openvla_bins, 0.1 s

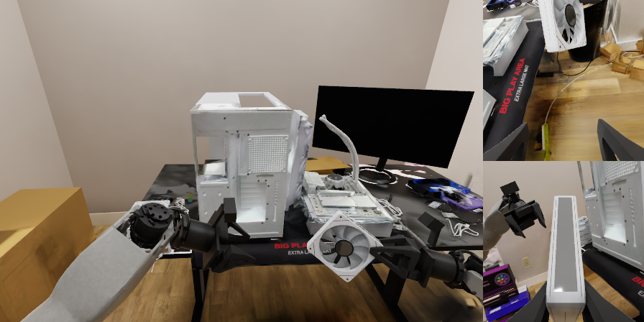R 299 196 537, -95 -21 22, 25 -13 96, 25. L 12 191 526, 88 34 34, 12 54 -83, 60. Base. Camera 572, 0 -93 -38

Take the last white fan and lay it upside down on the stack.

120 128 127 132 125 121 0 135 129 127 122 134 127 171 128 128 128
